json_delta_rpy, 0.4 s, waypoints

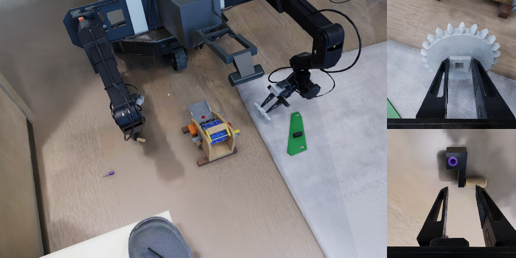R 122 -300 72, -9 7 -99, 64 77 0, 34. L 266 213 107, 11 -77 -63, -98 -21 8, 24. Camera 806 -337 1129, -47 20 -86, 39 92 0

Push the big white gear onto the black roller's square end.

{"right": {"position": {"x": 0.2, "y": 0.1, "z": 0.0}, "rotation": {"roll": 0.0, "pitch": 0.0, "yaw": 0.1}}, "left": {"position": {"x": -21.0, "y": -83.6, "z": -13.9}, "rotation": {"roll": -17.6, "pitch": -19.3, "yaw": -8.7}, "grip": 0.12}}
